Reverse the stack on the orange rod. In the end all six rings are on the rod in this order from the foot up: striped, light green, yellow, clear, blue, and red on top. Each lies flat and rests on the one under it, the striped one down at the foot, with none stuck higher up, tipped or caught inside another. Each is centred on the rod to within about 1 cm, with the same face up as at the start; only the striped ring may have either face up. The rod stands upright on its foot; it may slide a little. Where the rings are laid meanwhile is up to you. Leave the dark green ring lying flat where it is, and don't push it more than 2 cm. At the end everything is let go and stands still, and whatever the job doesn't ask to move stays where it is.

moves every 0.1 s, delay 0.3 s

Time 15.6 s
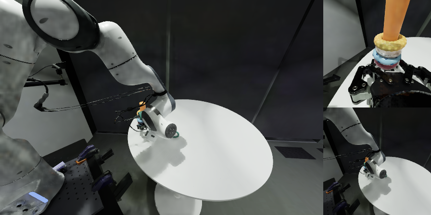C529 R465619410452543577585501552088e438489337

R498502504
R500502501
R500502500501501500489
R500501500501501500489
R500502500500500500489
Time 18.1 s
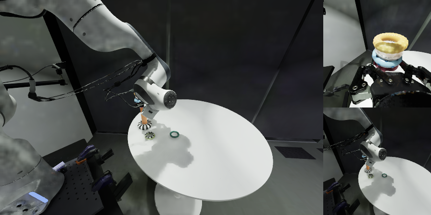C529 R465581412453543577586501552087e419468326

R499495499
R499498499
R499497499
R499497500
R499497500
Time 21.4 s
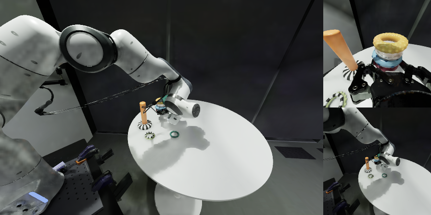C529 R497608431452543576585501553087e445503341

R503513502
R503512502
R502515501
R502512501
R502508502
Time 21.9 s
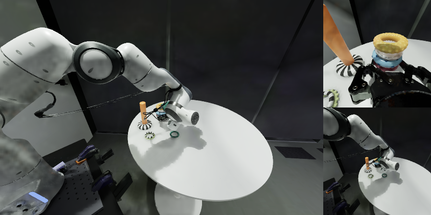C529 R497618431452543576585501553087e448510342

R502505502
R501507502
R502507501
R502508502
R502506502
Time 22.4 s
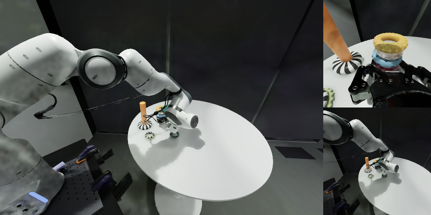C529 R497623431452543576585501553087e449514343

R502503502
R502500501
R502500501500500500514
R502501500
hold
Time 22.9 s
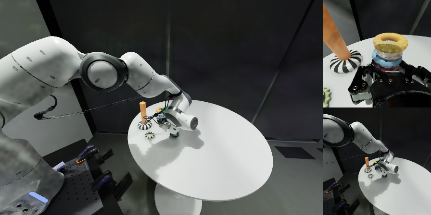C529 R497626431452543576585501553087e449516343

hold
hold
hold
hold
hold
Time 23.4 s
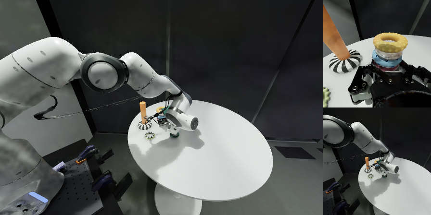C529 R497626431452543577585501553088e450517343

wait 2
R504498494
R508497488
R510494475
R509493467
R505494471
R497495472501500500488
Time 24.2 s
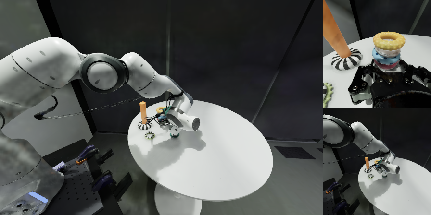C529 R500625428452543576585501553088e450516341

R490496471500499499488
R488495465500500499490
R488493464
R485495466
R484497467
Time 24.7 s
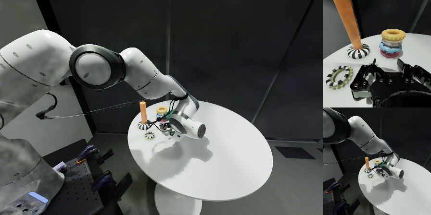C529 R500623412452543576585501553076e451511336

R485495467
R485495466
R484495466
R484496467
R486495470
